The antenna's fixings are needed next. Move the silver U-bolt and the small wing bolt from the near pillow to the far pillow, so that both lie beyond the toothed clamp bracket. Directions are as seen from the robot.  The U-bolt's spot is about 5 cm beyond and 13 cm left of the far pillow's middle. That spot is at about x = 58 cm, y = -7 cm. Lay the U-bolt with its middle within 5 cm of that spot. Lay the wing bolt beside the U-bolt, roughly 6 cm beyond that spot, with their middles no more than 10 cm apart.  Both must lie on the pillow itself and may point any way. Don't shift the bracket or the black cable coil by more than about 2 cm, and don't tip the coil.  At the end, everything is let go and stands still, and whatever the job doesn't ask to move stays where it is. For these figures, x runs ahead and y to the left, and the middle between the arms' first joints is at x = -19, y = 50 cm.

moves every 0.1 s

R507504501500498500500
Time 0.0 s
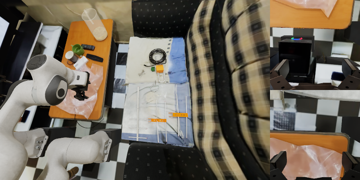C572 R406662296502600498498498400085e400578179 L267660302500600501499501400085e264578183

R514508503500496499500
R529515506500493499500
R541523508500490498500
R554533510500486498500
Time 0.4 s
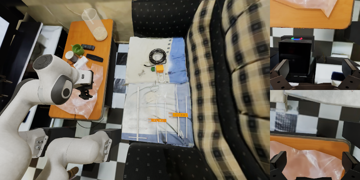C572 R413664298503600500505499400085e401577181 L267660302500600501499501400085e264578183

R562540511500484497500
R568546512499482497500
R571550514499480497500
R572552515499479497495
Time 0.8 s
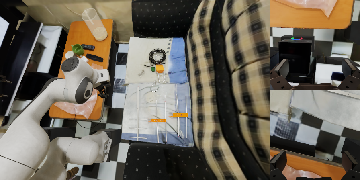C572 R430673302506600502519500402085e403573189 L267660302500600501499501400085e264578183

R572553516499479496495
R572554517499479496487
R573553519499478496491
R574553522499478496485
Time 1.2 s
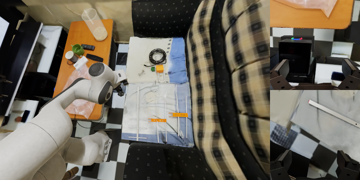C572 R453690306508600506541502409069e409570208 L267660302500600501499501400085e264578183

R576553523499478495491
R574555525500479496484
R573557526500479496491
R573558527499479496485
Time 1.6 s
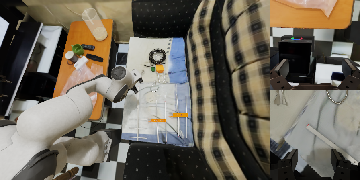C572 R471701311509599510557503418052e414571228 L267660302500600501499501400085e264578183

R574560527499479495491
R569557525499480495489
R563555524500482496495
R551548521500486497500
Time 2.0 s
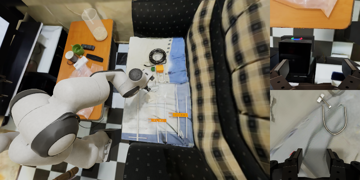C572 R493718318511599513573501432038e422580252 L267660302500600501499501400085e264578183

R543540520500489498500
R532530517500493499500
R524523515501496500500
R516516512
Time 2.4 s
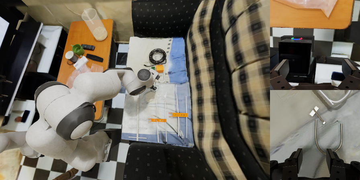C572 R502725321511599513577499437038e429587260 L267660302500600501499501400085e264578183

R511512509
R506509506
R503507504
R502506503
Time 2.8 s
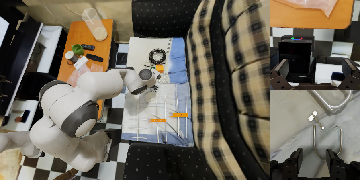C572 R504727322511598513578500437038e431589261 L267660302500600501499501400085e264578183

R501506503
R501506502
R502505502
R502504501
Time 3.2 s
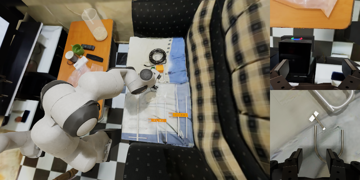C572 R504728323510598514578500438038e431590262 L267660302500600501499501400085e264578183

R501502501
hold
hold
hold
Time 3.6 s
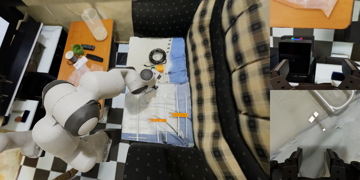C572 R504728323510598514578501438038e432591262 L267660302500600501499501400085e264578183

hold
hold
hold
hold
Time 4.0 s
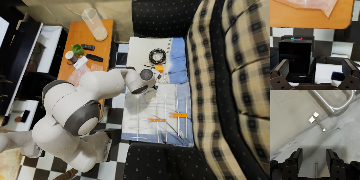C572 R504728323511598514578500438038e432591262 L267660302500600501499501400085e264578183

hold
R497500495
R494501491
R490503484500499500491
R485504477499499500491
R481508472499499500494
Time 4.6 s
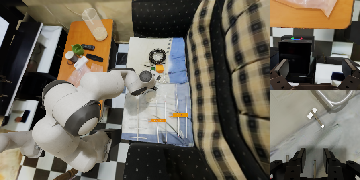C572 R503730320511598514578500438029e432591262 L267660302500600501499501400085e264578183

R478509469
R480510475
R484510481
R489508488
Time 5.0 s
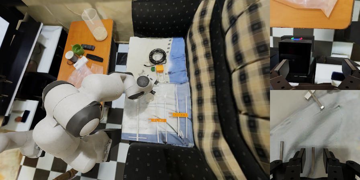C572 R499735315511599513579499438029e433590261 L267660302500600501499501400085e264578183

R493508492
R495507495
R497508496
R497508496
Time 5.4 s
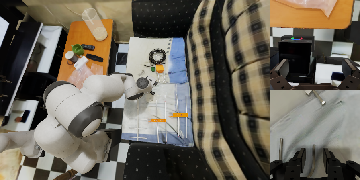C572 R499737314511598514579500438029e434591261 L267660302500600501499501400085e264578183

R497507496
R497506496500499500471
R497506496500499500471
R497507496500499500475
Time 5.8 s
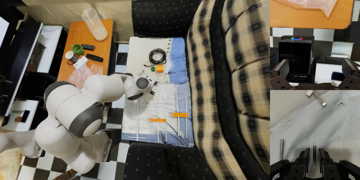C572 R499736315511598515579500439015e434591261 L267660302500600501499501400085e264578183

R497507494499499501485
R497508493499500501494
R497507493498500501495
R497501493498500501495
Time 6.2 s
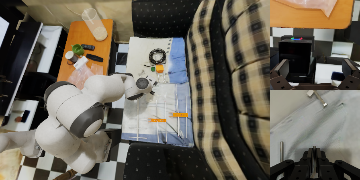C572 R499737315511598515579501439005e435591261 L267660302500600501499501400085e264578183

R497494493
R497484495
R496473498
R494463510
R490455523
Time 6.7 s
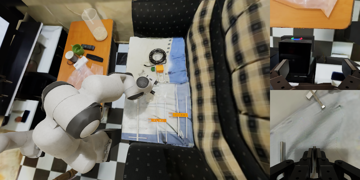C572 R499733315511598514580499439005e432590260 L267660302500600501499501400085e264578183

R487457535
R486462541
R489473535
R493481527
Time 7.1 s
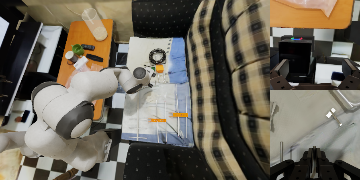C572 R495725327511598516580501440005e427587260 L267660302500600501499501400085e264578183

R497487516
R501491509
R502493504
R503494502
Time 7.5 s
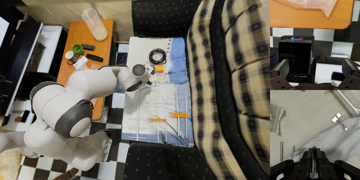C572 R494723330510598516580501440005e427587260 L267660302500600501499501400085e264578183

R502494502
R502495502
R502495503
R502495503
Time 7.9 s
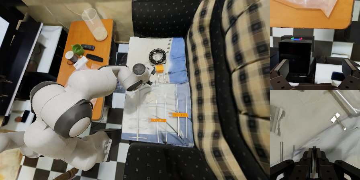C572 R495723330510598514579501439005e426587260 L267660302500600501499501400085e264578183

R501496502
hold
hold
hold
